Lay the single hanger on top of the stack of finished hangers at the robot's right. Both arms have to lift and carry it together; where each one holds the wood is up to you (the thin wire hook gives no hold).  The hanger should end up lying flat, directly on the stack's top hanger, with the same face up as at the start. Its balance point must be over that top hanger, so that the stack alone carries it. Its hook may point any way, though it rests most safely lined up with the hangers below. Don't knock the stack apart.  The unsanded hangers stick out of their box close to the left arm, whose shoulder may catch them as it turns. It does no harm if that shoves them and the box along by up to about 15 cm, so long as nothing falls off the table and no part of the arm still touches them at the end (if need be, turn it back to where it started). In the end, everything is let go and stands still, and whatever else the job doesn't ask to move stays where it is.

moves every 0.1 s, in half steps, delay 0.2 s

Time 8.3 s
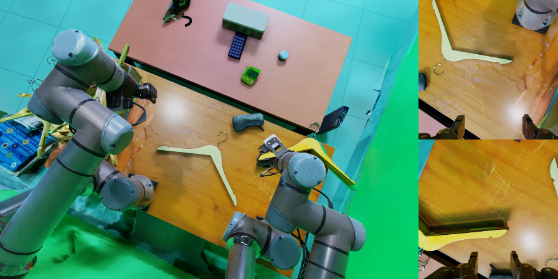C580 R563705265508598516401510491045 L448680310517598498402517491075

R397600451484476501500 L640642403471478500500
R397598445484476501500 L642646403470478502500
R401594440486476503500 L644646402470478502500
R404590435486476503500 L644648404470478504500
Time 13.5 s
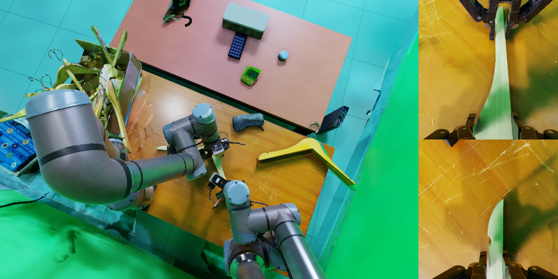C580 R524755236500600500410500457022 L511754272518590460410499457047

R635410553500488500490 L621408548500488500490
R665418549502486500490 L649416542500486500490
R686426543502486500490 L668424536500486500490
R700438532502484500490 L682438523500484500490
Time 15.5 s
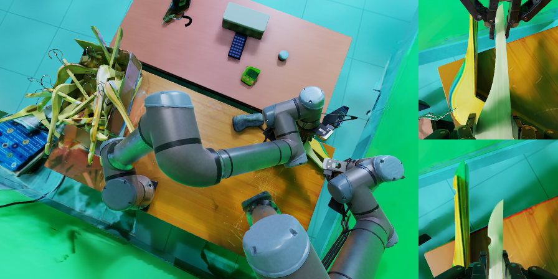C580 R631736254500600500426500433022 L608736285529590467426499433047

R522504500 L522504498
R512502500 L512500498
R506500499 L508500498
R504500499 L504498499
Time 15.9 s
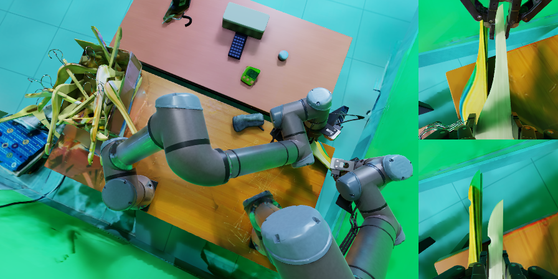C580 R638738254500600500427500431022 L614737285529590468427499431047

L504498499
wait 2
R504500499 L504498499
R506500499 L506498497
R515500495 L515500495
R525500491 L525500491
R540502486 L542502486
R554504483 L554504483
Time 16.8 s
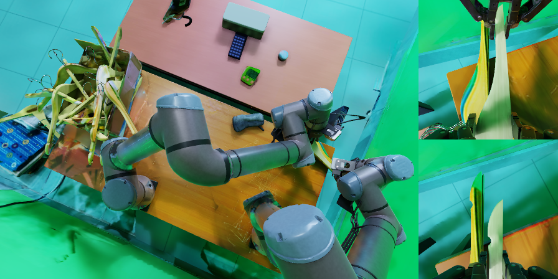C580 R639738254500600500427500431022 L615738285529590468427499431047

R563508479 L565508479
R571514478 L573512478
R565520479 L567518479
R555524481 L557524481
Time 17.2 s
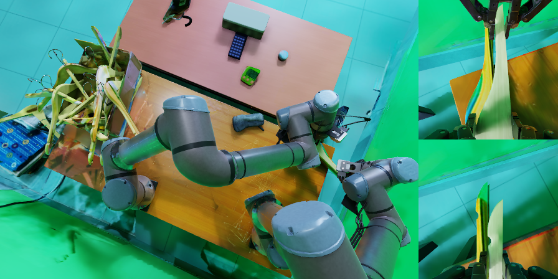C580 R645738253500600500427500431022 L621738283529590468427499431047

R540526486 L542526486
R527526491 L529526490
R515522495 L517522495
R507516496 L509516496
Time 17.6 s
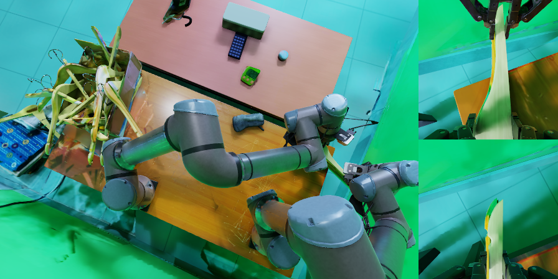C580 R652741250500600500427500431022 L628741281529590468427499431047

R504510499 L506510499
R502506498 L504506499
R500504498 L502504500
hold
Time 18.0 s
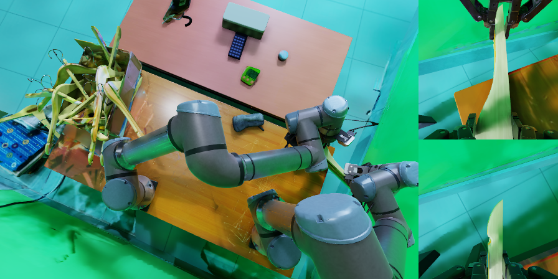C580 R653743250500600500427500431022 L629743280529590468428499431047

hold
hold
R498500500500500500524 L500500500502500500527
R498500500500500500524 L500500500502500500527
R498500500500500500524 L500500500502500500527
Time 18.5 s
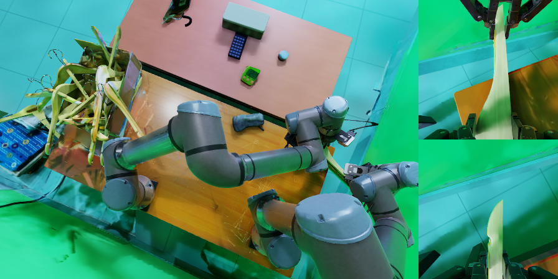C580 R653743250500600500427500431022 L629743280529590468427499431047

R498500500500500500524 L500498500500500500527
R500498500500500500516 L500496498500500500526
R500496500 L500494498500500500508
R500482500 L492482500
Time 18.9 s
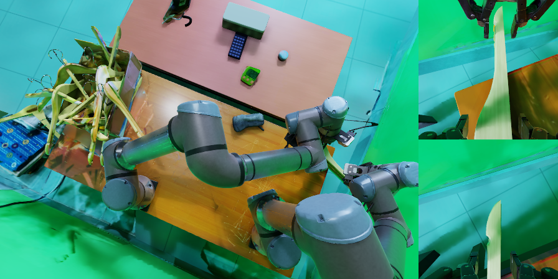C580 R653744250500600500427500431045 L630743280530590468428500431070

R498470502 L486468503502502500500
R493444505504506499500 L445440513506506499500
R489422508506510499500 L409418524512510498500
R480408514507518496500 L359402540518514497500
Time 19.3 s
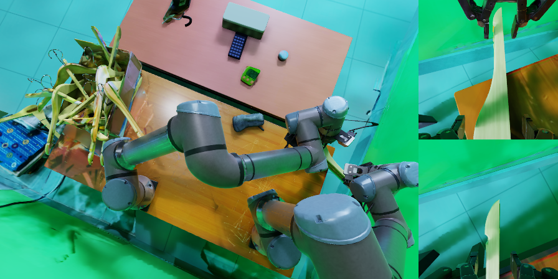C580 R653742250500600500427500431045 L629742280529590469427500431074

R475402517509522496500 L321394552522518498500
R471404518511524496500 L293394559524520497500
R467406521512526498500 L276396562526522497500
R465412521514526497500 L266400564528524499500
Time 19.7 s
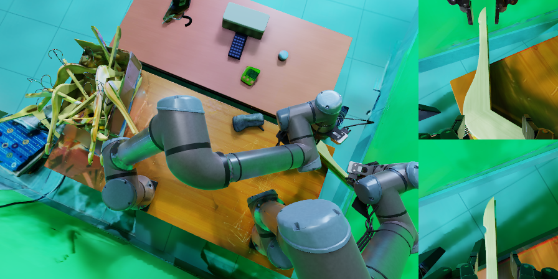C580 R650733251501600502423502436045 L615731284529592473424505435074

R465416521514528497500 L260404565528524499500
R463420521514528497500 L258406566528524499500
R463422521514528497500 L256410566529524500500
R463422521514528497500 L256412566529524500500
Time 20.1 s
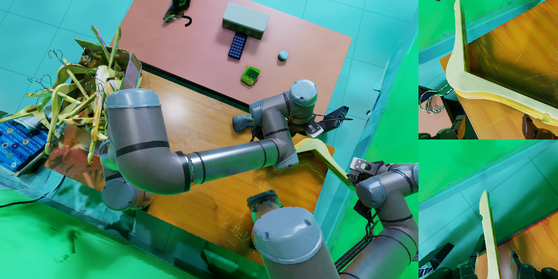C580 R646722253502600507417506445045 L588719292528594481418512444074

R463424521514528499500 L256412566527524501500
R463424521514528499500 L256412566527524503500
R463424521514526499500 L258414566527524503500
R463424521514526499500 L258414566527526503500
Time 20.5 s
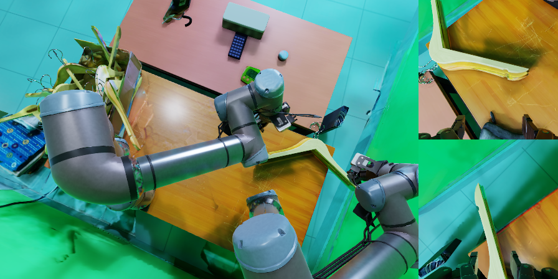C580 R642714255504599513411509455045 L559708300526596489413519454074

R463422521514526499500 L258414566527526503500
R463422521515526501500 L258414564527526505500
R463422521515528501500 L258412564527524505500
R463420521515528501500 L258412564527524505500
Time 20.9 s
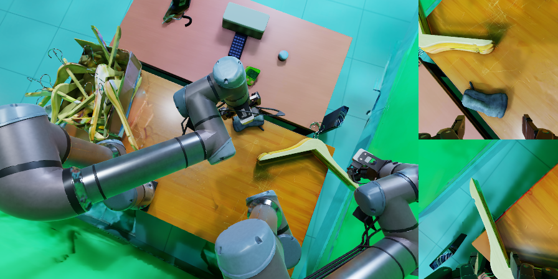C580 R637705258506598518407512466045 L530697309524597498409522466074

R463420521515528501500 L258412564528524507500
R463418521515526501500 L258414564526524507500
R463418521515526503500 L258414564526526507500
R463418521515526503500 L257416562526526509500
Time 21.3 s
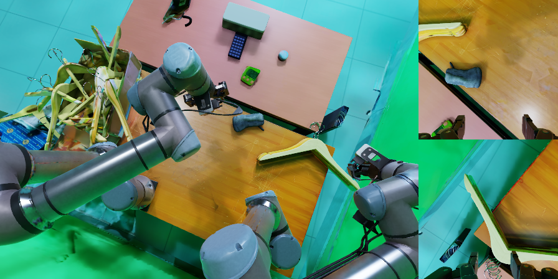C580 R633696260507597523403513478045 L501686317523597507405524478074

R463418519515526503500 L257416562526526509500
R461416520515526503500 L255418562526524509500
R461416520515528503500 L255416562526524509500
R461416522515528505500 L255420562526524509500
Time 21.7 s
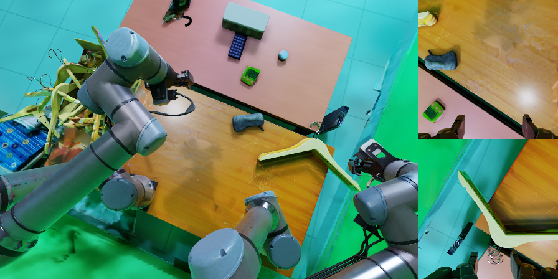C580 R629687263509596527401512489045 L472677325521597515403522491074

R461416522517528505500 L255422562529524511500
R461416522517526505500 L255424560529524511500
R461414522517526505500 L253426561529524511500
R461414520517526505500 L251430561527524513500
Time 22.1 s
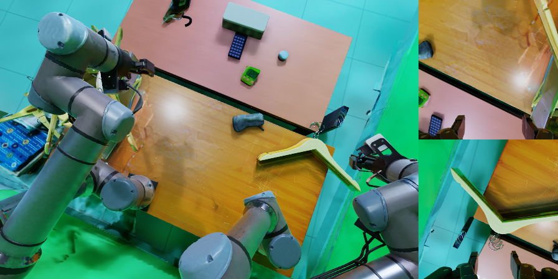C580 R624677265510594532401511501045 L443667333519595524402519503074

R459416520515526505500 L251434561527524513500
R459416520516526507500 L249438560527524513500
R460416522518526507500 L249440560527524515500
R460418522518526507500 L252444557527524515500
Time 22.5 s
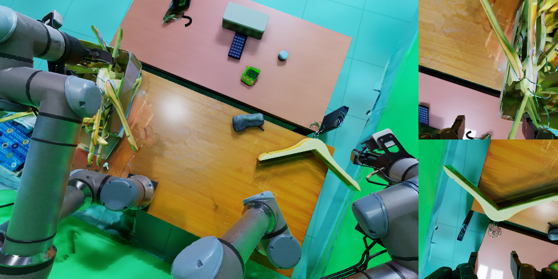C580 R620667268512592537401508513045 L414659341517593533402513515074

R461418520518526507500 L256448556527524515500
R465428517516522507500 L285456548525520513500
R471436516513518506500 L312464541523518512500
R478452511509514504500 L363474529516512509500
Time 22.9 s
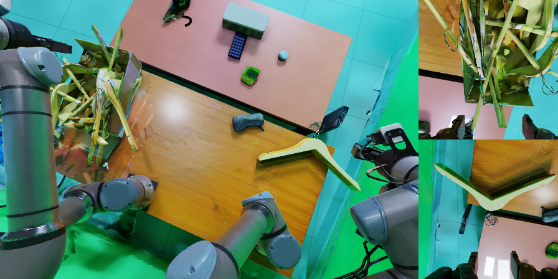C580 R615658270514590542403504524045 L384652348516590541404505526074

R485466507507510503500 L406482518511508506500
R491478504504506501500 L443488511507504503500
R494486503 L471492506
R496492503 L484494503
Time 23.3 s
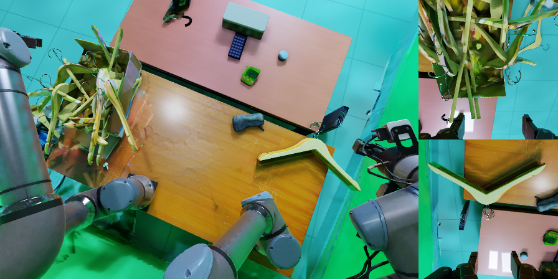C580 R612652271515588545405501530045 L366649352514587547405499532074

R496494503 L494496501
R498494500 L496498501
R498494500
R498494500
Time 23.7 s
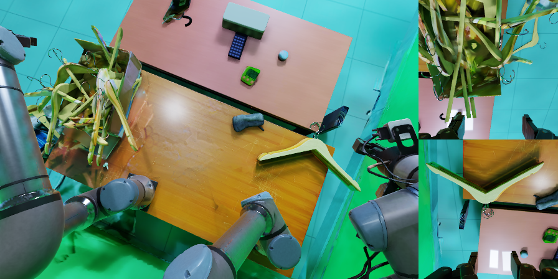C580 R612652272515588546405500531045 L363649353514587548405498532074

R498496500
R498496500
R498496500
R500496500
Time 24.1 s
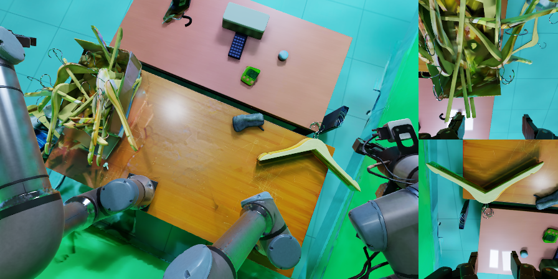C580 R612651272515588546405500531045 L363649353514587548405498532074

hold
hold
hold
hold
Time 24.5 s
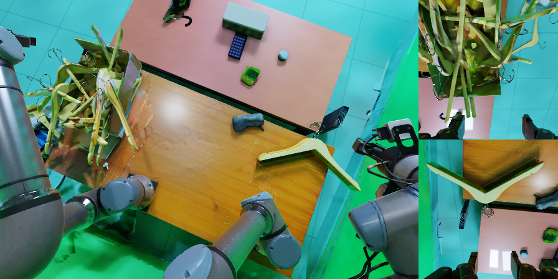C580 R612651272515588546405500531045 L363648353515587548405498532074

hold
hold
hold
hold
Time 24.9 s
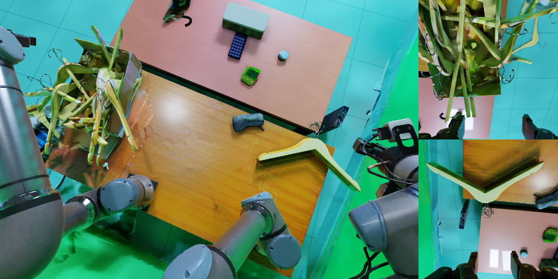C580 R612651272515588546405500531045 L363648353515587548405498532074

hold
hold
hold
hold
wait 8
done
